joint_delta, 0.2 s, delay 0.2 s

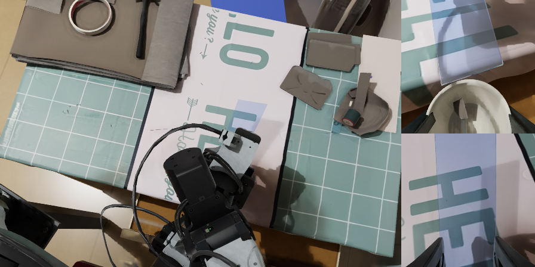R joints 57 108 59 -8 30 41, 303 1 56, 68 12 -72, 14 -99 -4, 42. L joints -86 127 53 -4 -62 -77, 172 -12 -25, 89 -3 -45, -4 -100 0, 51. Camera 163 -23 767, 20 12 -97, 52 -85 0

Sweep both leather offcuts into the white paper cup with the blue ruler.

R448499508528436398489 L495500508481500490499
